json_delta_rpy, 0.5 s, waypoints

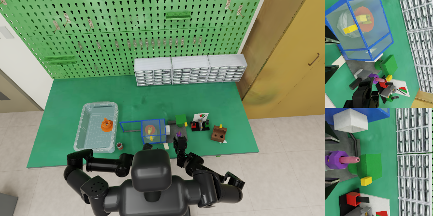R 427 -198 129, 89 -9 -44, -10 -99 -1, 55. L 323 -6 216, 71 -41 -58, -50 -86 0, 33. Camera -109 -39 1425, 53 -3 -85, -8 -100 -1

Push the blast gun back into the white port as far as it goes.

{"right": {"position": {"x": -62.9, "y": 2.1, "z": -79.6}, "rotation": {"roll": -2.6, "pitch": -19.6, "yaw": 3.4}, "grip": 0.47}, "left": {"position": {"x": 0.1, "y": 0.1, "z": -0.1}, "grip": 0.32}}
